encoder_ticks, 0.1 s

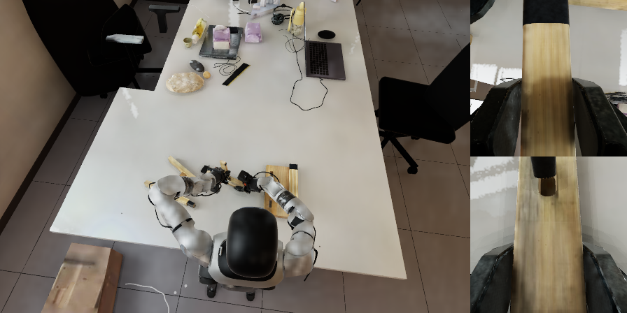R joints -51 -19 56 32 34 28 32, 344 47 13, 25 70 -67, 94 -35 -2, 35. L joints -91 61 -124 -11 60 10 -13, 364 100 86, 67 -37 -65, 36 92 -15, 26. Camera -146 40 1057, 52 3 -86, 9 -100 3
1466,1831,2686,2413,2434,2366,2408,35,1018,2743,632,1922,2730,2161,1904,26

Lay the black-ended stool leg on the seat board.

1478,1819,2695,2420,2431,2377,2406,0,1011,2749,641,1918,2727,2168,1901,0
